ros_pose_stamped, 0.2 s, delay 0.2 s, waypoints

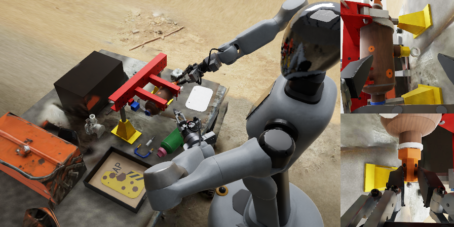R 538 -176 204, 68 45 -58, 66 -5 75, 20. L 439 10 180, 74 -62 -27, -29 7 -95, 87. Camera 40 778 1189, 32 -58 -75, -87 -49 1
right_pose: {position: {x: 0.5382, y: -0.1763, z: 0.2042}, orientation: {x: 0.575, y: 0.676, z: 0.442, w: 0.130}}
right_gripper: {position: 0.0195}
left_pose: {position: {x: 0.4388, y: 0.0095, z: 0.1797}, orientation: {x: -0.385, y: 0.698, z: -0.562, w: 0.220}}
left_gripper: {position: 0.0870}

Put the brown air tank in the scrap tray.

right_pose: {position: {x: 0.5354, y: -0.1755, z: 0.2022}, orientation: {x: 0.577, y: 0.680, z: 0.435, w: 0.124}}
right_gripper: {position: 0.0000}
left_pose: {position: {x: 0.4848, y: -0.0310, z: 0.2237}, orientation: {x: -0.432, y: 0.657, z: -0.545, w: 0.293}}
left_gripper: {position: 0.0878}
